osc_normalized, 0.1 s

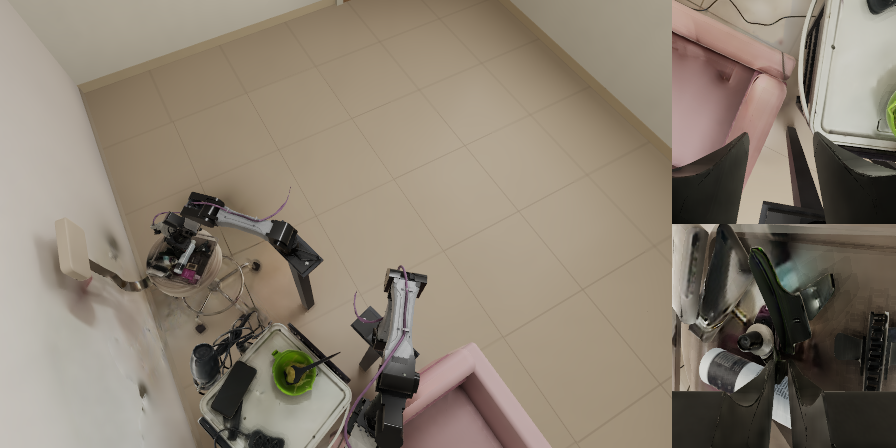R 323 -665 -264, 66 -26 -70, -68 -60 -42, 10. L 236 350 245, 64 11 -76, 20 -98 3, 48. Camera 246 259 1342, -30 -30 -91, -71 70 0

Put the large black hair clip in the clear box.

[0.004, -0.001, 0.001, 0.000, 0.000, 0.000, 1.00, 0.000, 0.000, 0.000, 0.000, 0.000, 0.000, -0.11]
